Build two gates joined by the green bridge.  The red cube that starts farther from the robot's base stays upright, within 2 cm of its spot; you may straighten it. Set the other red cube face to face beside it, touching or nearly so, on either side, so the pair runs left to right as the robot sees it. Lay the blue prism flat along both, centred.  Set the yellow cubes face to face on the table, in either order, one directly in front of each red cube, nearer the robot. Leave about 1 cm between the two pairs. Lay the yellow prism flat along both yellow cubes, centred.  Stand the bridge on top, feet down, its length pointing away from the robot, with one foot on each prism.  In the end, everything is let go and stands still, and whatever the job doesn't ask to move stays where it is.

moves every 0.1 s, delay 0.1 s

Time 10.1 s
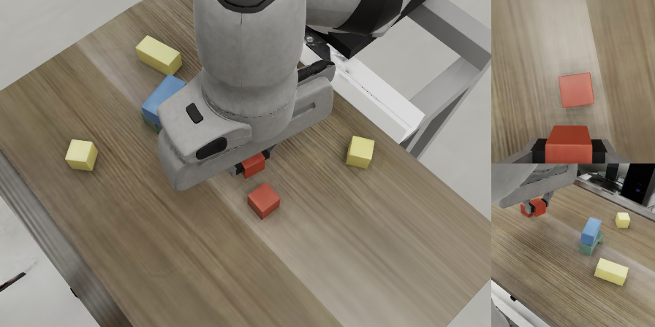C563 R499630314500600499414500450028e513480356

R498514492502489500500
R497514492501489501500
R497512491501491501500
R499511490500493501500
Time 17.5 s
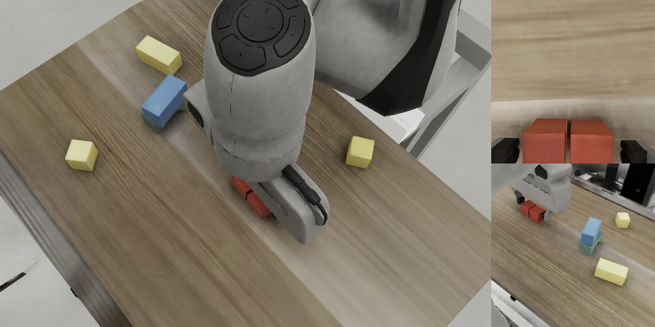C563 R501636308501600502438499579078e519485345

R498508496
R498505496
R498504496
R498502496
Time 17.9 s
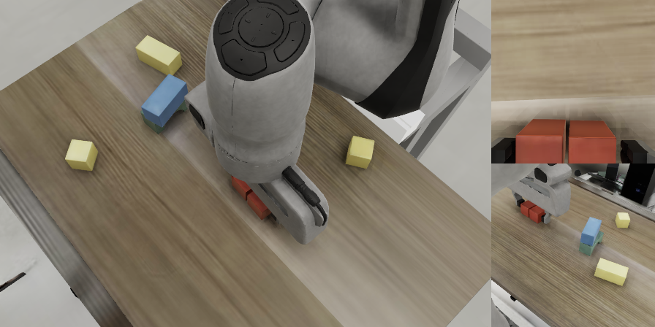C563 R501637308501600502438499579078e518486343

R498501496
R498501496498500501495
R498501496498500501495
R498501496
R498501496
R498501496
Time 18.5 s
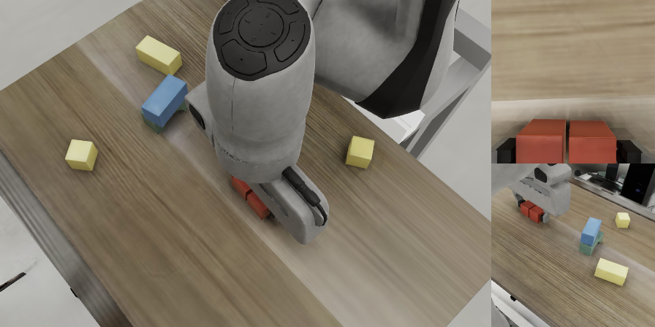C563 R501637308501600502438499579071e518486343

R498501496
R499502497
R500502498499500500495
R500502499500500500495
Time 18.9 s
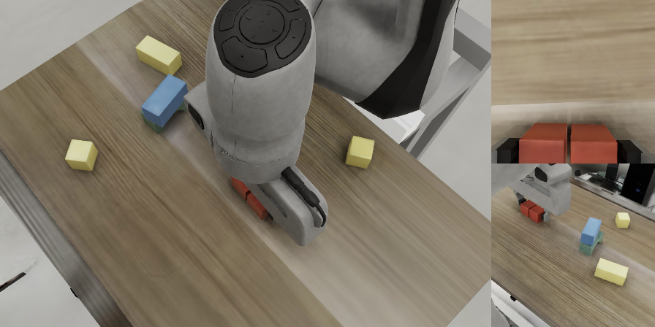C563 R501637307500600500438500579071e518486343

R500502500500500499491
R500501500500499499491
R500500500500499499491
R499500500500500500491
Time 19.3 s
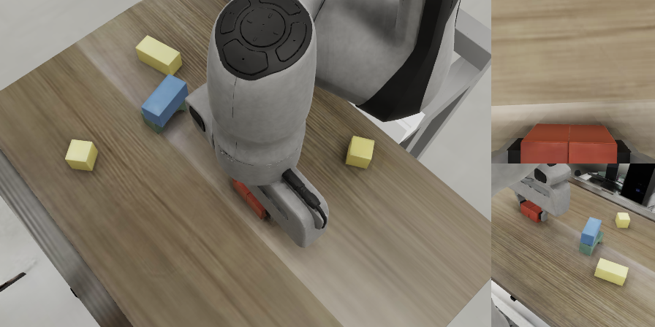C563 R501638307500600500438500579058e518486342

R499500500500500500495
R499500500500500500495
R499500501500500500495
R499500501500500500506
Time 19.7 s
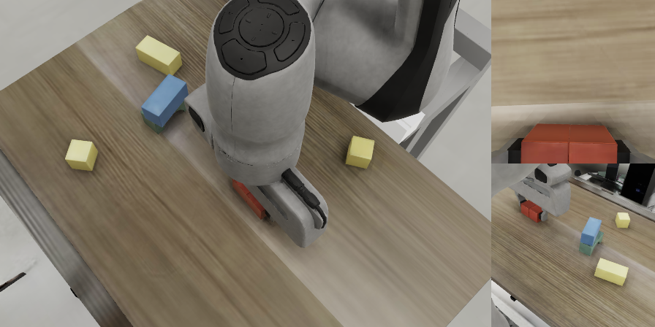C563 R501638307501600500438501579058e518486343

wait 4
R501497500500498500500
R501493499500496500500
R502496499500495500500
R502499499500495500500
R502499499500497500500
R502499499
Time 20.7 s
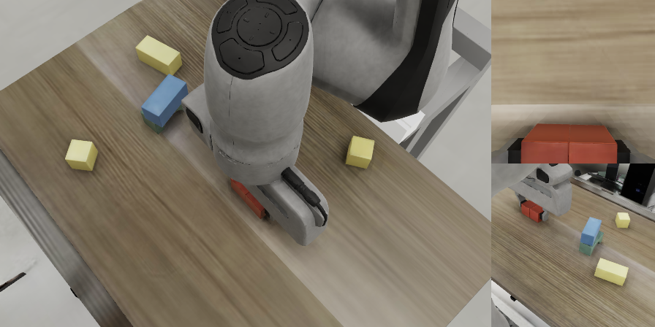C563 R501638307501600500436501576058e517486343

R502499499
R501499499
R501499499
hold
hold
